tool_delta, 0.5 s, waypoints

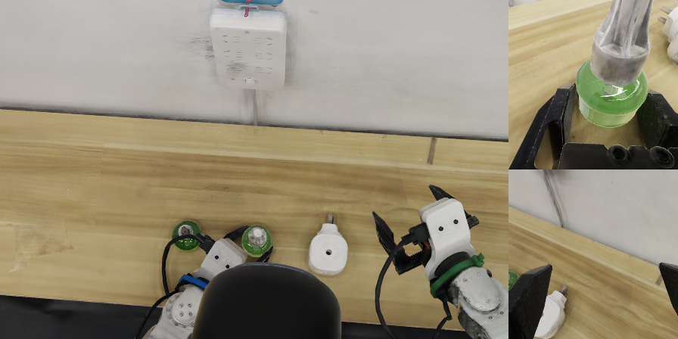R 197 993 240, -39 44 81, 91 2 42, 79. L 3 1165 226, 59 42 69, 76 2 -65, 43. Camera 1175, 0 96 28, 100 0 0

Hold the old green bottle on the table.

R499502499500500500501 L498500500501500498489
